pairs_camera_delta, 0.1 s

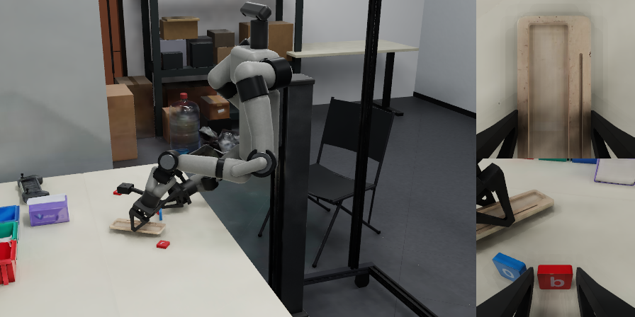R -269 157 1890, -80 46 -38, -54 -29 79, 38. L -322 211 1761, -43 80 42, 27 -33 90, 62. Base. Camera 830, 0 -94 -34

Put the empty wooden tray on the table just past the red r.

R: position x=+0 y=-1 z=+0 rotation rx=+0.0 ry=-0.1 rz=+0.1 grip=+1 | L: position x=+0 y=-1 z=+0 rotation rx=+0.2 ry=+0.1 rz=+0.1 grip=-41 | base forward=+0 left=+0 turn_left=+0.0
